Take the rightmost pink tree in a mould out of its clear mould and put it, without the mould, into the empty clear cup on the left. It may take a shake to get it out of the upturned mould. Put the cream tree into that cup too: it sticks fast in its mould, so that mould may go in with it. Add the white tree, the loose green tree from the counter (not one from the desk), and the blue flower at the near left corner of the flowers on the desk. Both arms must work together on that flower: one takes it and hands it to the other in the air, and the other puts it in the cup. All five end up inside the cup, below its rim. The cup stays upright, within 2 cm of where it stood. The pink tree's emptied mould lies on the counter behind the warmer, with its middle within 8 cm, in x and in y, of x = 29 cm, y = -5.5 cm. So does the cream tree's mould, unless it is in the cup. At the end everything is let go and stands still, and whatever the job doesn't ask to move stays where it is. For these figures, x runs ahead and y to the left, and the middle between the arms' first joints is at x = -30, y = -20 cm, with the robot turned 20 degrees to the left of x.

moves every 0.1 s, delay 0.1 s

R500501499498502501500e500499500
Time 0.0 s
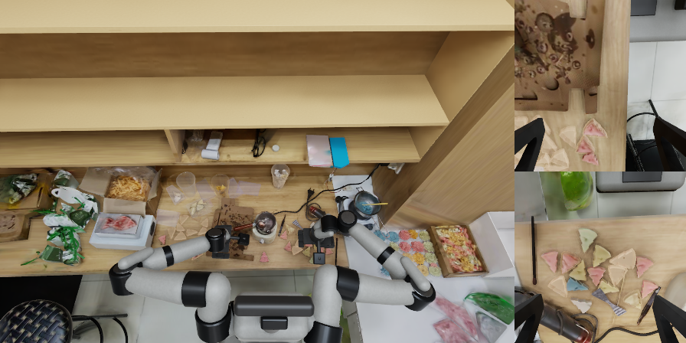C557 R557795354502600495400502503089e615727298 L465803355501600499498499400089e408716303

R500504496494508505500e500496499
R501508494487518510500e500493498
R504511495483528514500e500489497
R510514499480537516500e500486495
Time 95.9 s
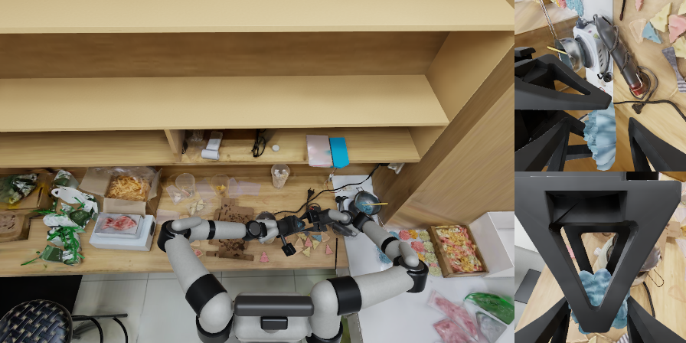C557 R542785372419558492477480595044e605710306 L544784373578555532441581504047e437713332

L501501502500500500490
L501501502500500500490
L501501500499500500490
L501500501499500500490
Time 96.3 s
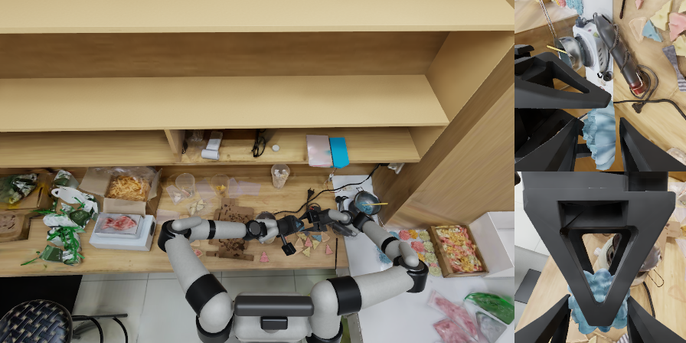C557 R542785372419558492477480595044e605710306 L544784373578555532441581504031e437714332

L500500500500500500490
L500500499500500500490
L501500499500500499490
L500500499500500500490
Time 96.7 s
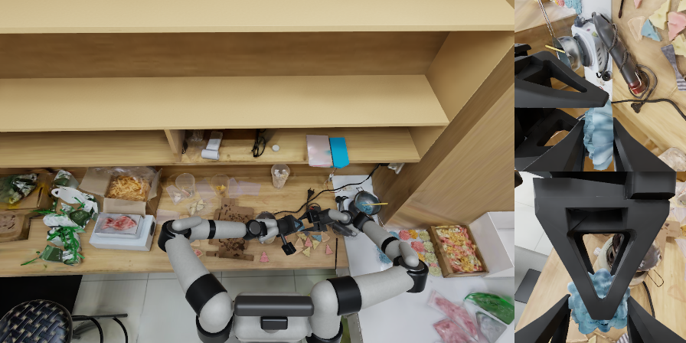C557 R542785373419558493477480595044e605710306 L544785374577555532441581504020e437714332

L501500499500500500495
L500500500500500500495
R499500499499499500527 L500499500500500500495
R499500500499499500527 L500500500500500500505
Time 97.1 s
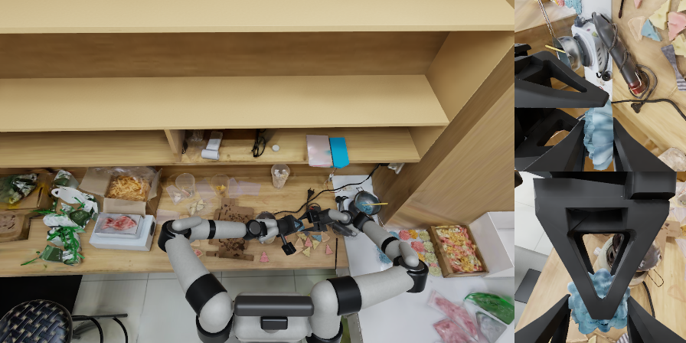C557 R542785373419558493477480595048e605710306 L544785374577555532441581504020e437714332

R500501500500500500517 L500500500
hold
hold
hold
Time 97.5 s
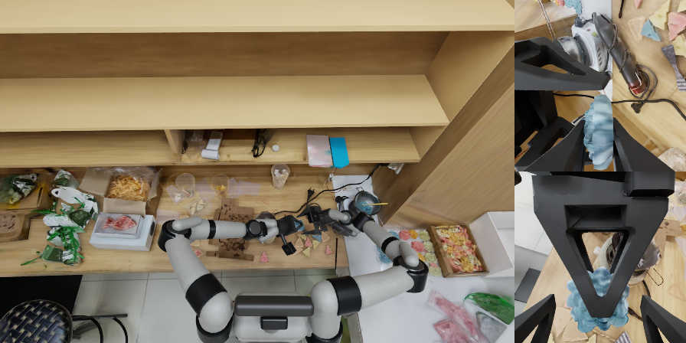C557 R543786373419558493477480595069e605710306 L544785374577555532441581504020e436713332

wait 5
L490493496
L480486492
L469479490
L464477490
L477485494
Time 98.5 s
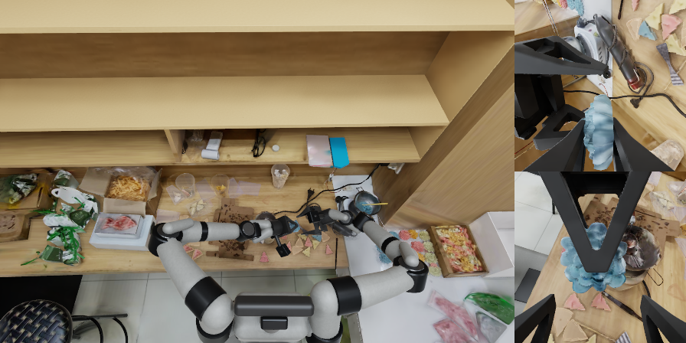C557 R543785373419558493477480595069e605710306 L537779370577555532441581505020e432708327

L491494499
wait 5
L498501504500499500500e500501500
L491504520500495501500e500503502
L480507543500488503500e500505503
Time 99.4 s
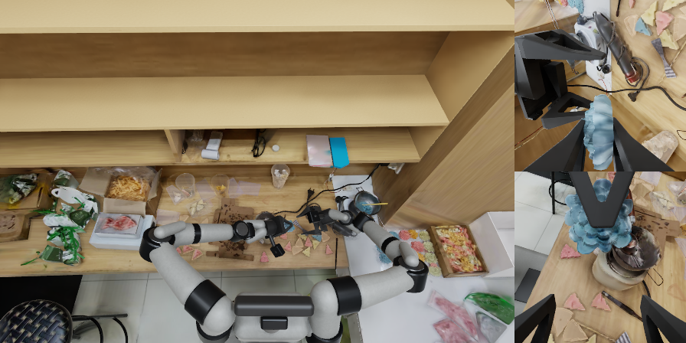C557 R543785373419558493477480595069e605710306 L532776370577555533441580504020e428705323

L465510566500481505500e500507504
L453511579500476506500e500509505
L438513587499471507500e500511506
L424513589498468506500e500512506
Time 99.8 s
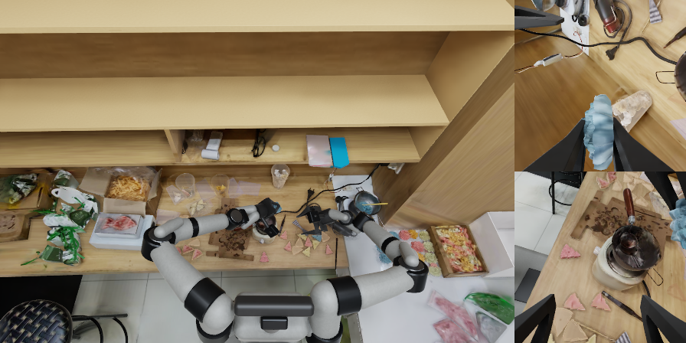C557 R543785373419558493477480595069e605710306 L517779396562559552437577487020e428707324

L412513584496465505500e500513506
L400514577494463504500e500514506
L393515563493462502500e500514506
L388517549492462500500e500514506
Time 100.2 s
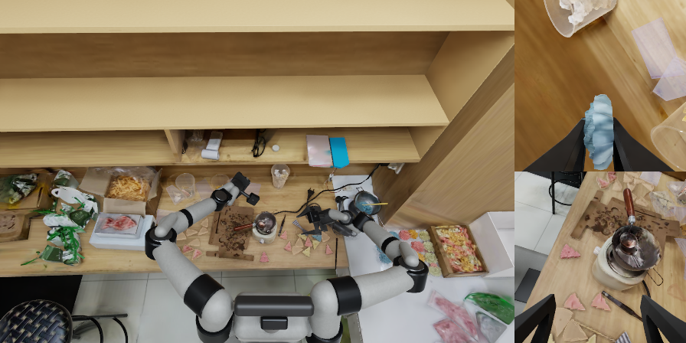C557 R543785373419558493477480595069e605710306 L481783429527566570449572453020e428712327

L389520532491463499500e500514505
L394520518490465497500e500514505
L406521505490469496500e500513504
L419520496492472495500e500511503
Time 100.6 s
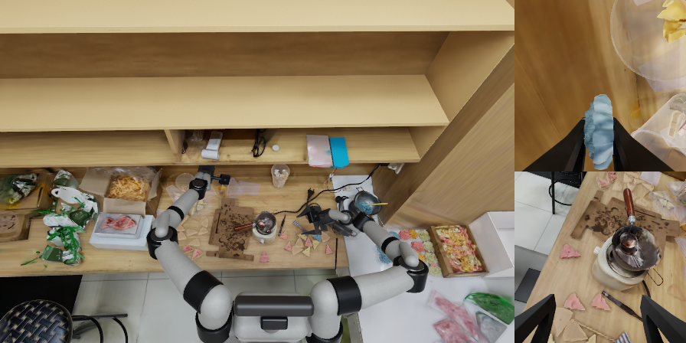C557 R543785373419558493477480595069e605710306 L437789441494574567482565426020e428717329

L436519490493477496500e500510503
L454516489494483496500e501508502
L474510493496490497500e501505502
L489504497498495499500e501502501
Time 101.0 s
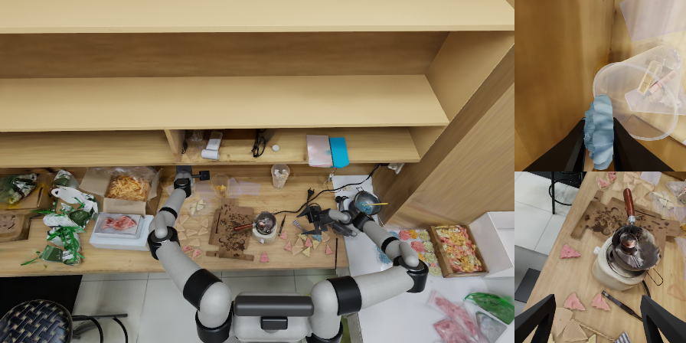C557 R543785373419558493477480595069e605710306 L414795439481580557507559420020e428720329

L498502500
L499501500
L497501499
L495501498
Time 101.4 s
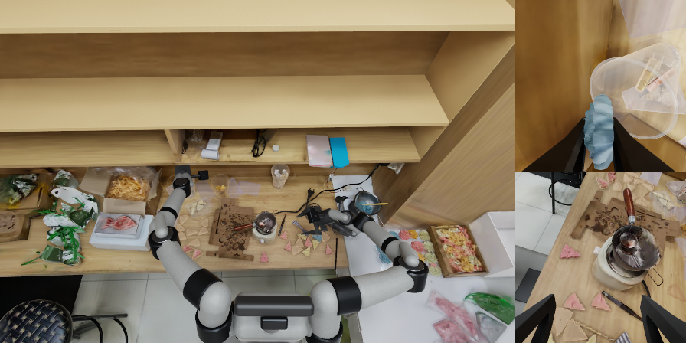C557 R543785373419558493477480595069e605710306 L413796439481580556509559419020e428720330

L496501498
L497500499
L498500500
L498500500
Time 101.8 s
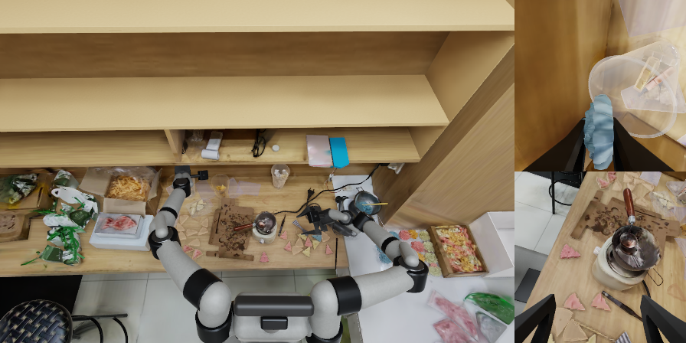C557 R543785373419558493477480595069e605710306 L413796438480581556510558419020e428720330

hold
hold
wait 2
L500508501496500499500
L499516501491500497500
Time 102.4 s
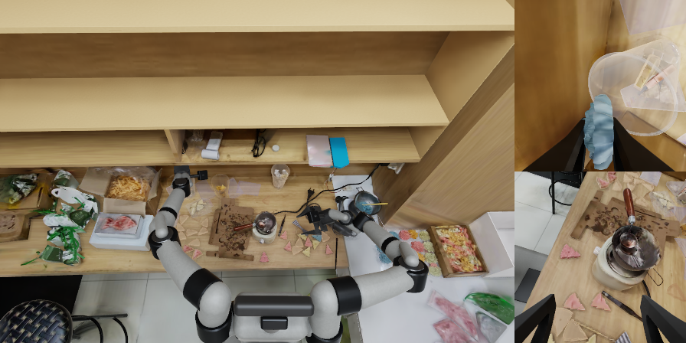C557 R543785373419558493477480595069e605710306 L412797438480581554511557419020e429721331

L502523502487501495500
L506526502486502494500
L508525502489502496500
L511524500492502497500
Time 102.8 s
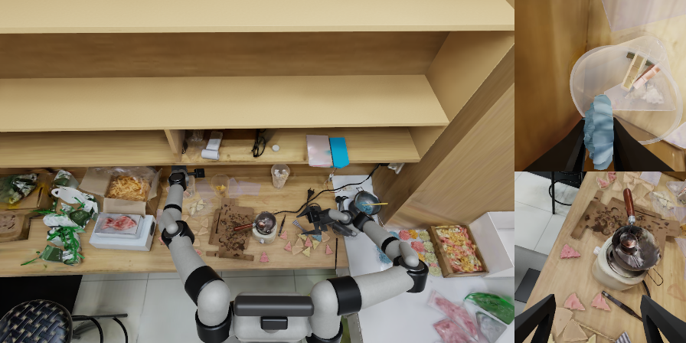C557 R543785373419558493477480595069e605710306 L409803439484590541515543411020e437726337

L511524499495503498500
L507522499498502499500
L504513500500502500514
L504505500500502500506
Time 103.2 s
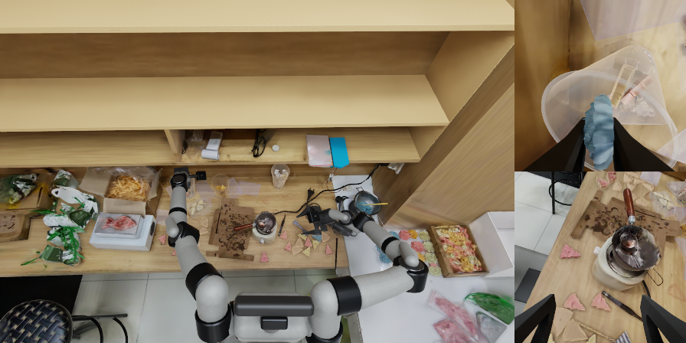C557 R543785373419558493477480595069e605710306 L410811438486593535516537409022e439733339

L505498503
L505496504
L505496504
L504496504
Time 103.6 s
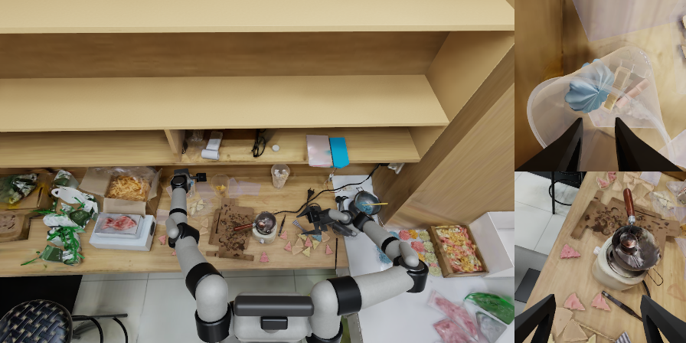C557 R543785373419558493477480595069e605710306 L410813438487593535516537408026e439734339

L503496503
L502489503503500501500
L500481501505500502500
L500471502507499502514
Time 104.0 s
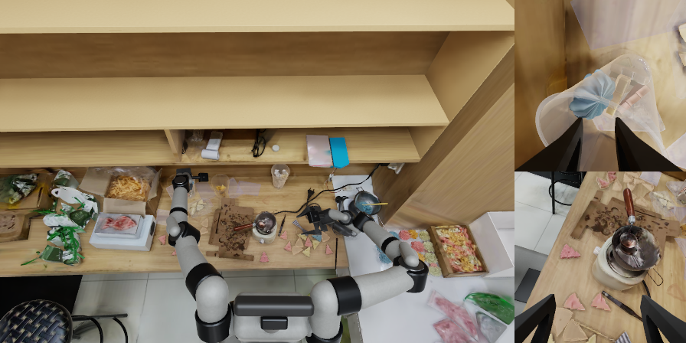C557 R543785373419558493477480595069e605710306 L413812438488592537512538408026e439731339

L492470497507497503514
L491464492509497504508
L495459484511498504522
L499453481512498504522
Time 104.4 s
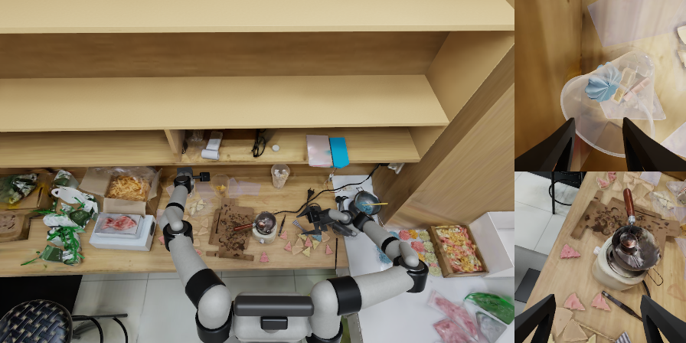C557 R543785373419558493477480595069e605710306 L416802435484588545511547412043e437720334

L494467489508498503512
L491485497503498501500
L493500499
L496503498
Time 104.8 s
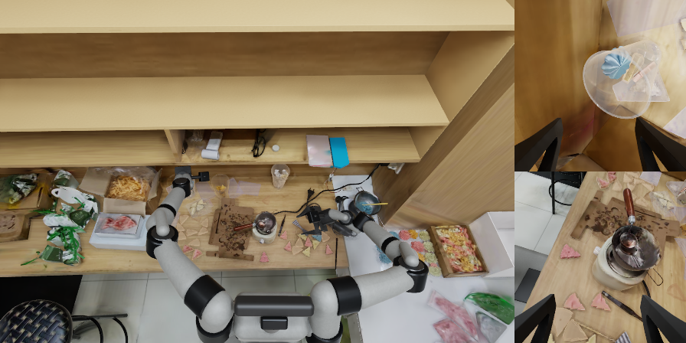C557 R543785373419558493477480595069e605710306 L415791432482583553510555417059e430710327

L496503499
L497502499
L497502499
hold
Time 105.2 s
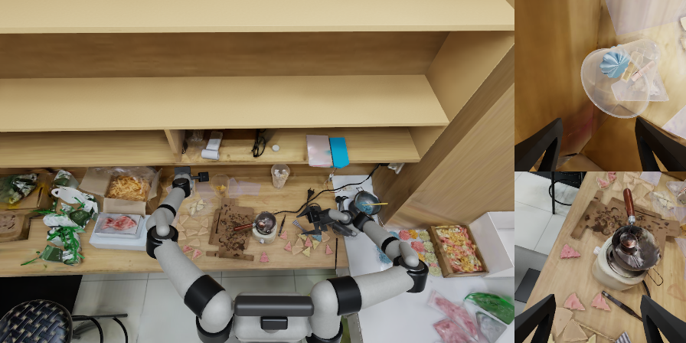C557 R543785373419558493477480595069e605710306 L415791432481583553511555417059e430710327

hold
hold
hold
hold
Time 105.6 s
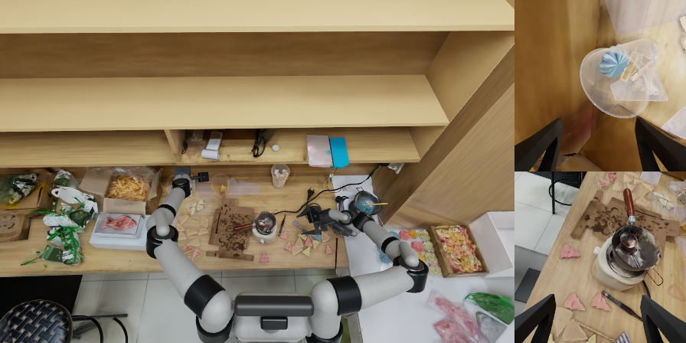C557 R543785373419558493477480595069e605710306 L415791432481583552511555417059e429710327

hold
hold
hold
hold
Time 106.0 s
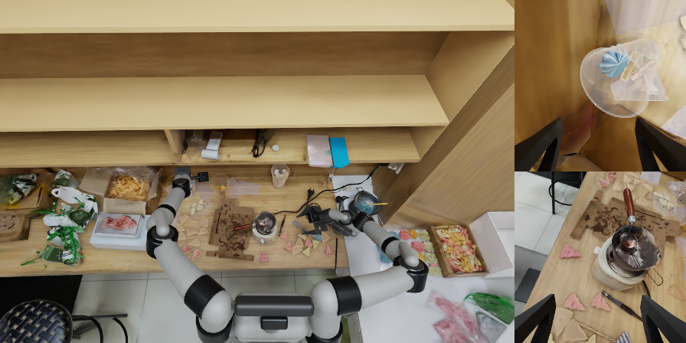C557 R543785373419558493477480595069e605710306 L415791432481583552511555417059e429710327

hold
hold
hold
hold
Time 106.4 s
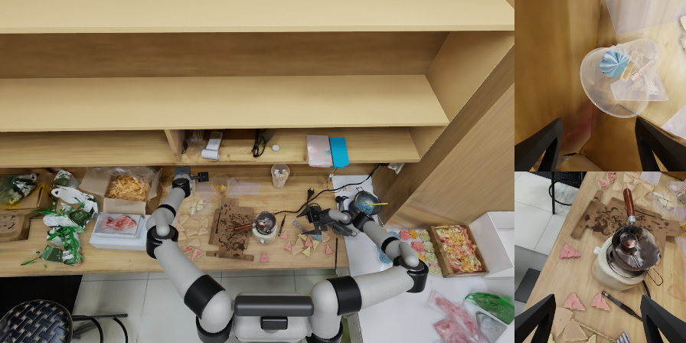C557 R543785373419558493477480595069e605710306 L415791432481583552511555417059e429710327

hold
hold
hold
hold
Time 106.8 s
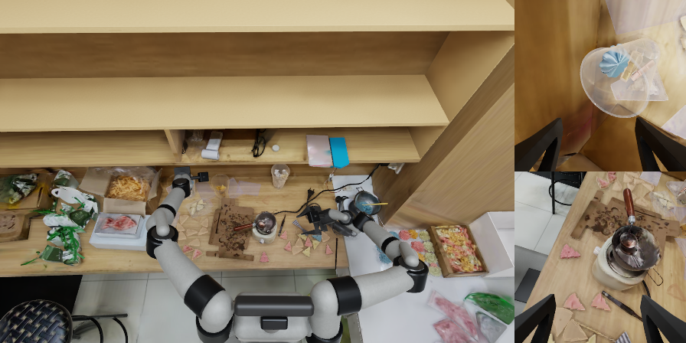C557 R543785373419558493477480595069e605710306 L415791432481583552511555417059e429710327

done
